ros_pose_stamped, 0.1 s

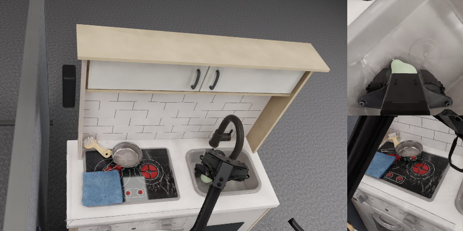R 333 -206 -47, 14 -17 -97, -64 -77 4, 55. Camera -208 243 886, 63 -30 -72, -18 -96 24
pose: {position: {x: 0.3329, y: -0.2055, z: -0.0474}, orientation: {x: 0.935, y: -0.336, z: 0.097, w: 0.056}}
gripper: {position: 0.0552}

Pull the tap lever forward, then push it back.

pose: {position: {x: 0.3329, y: -0.2071, z: -0.0429}, orientation: {x: 0.935, y: -0.333, z: 0.107, w: 0.058}}
gripper: {position: 0.0560}
